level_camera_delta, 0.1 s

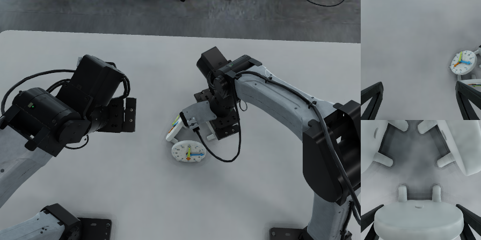R 82 746 278, -18 98 -8, -43 0 90, 92. L -161 574 241, 1 89 46, 100 2 -6, 97. Camera 798, 0 93 36, 100 0 0

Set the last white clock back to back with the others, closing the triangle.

R496503491498496500459 L500500500500500500501
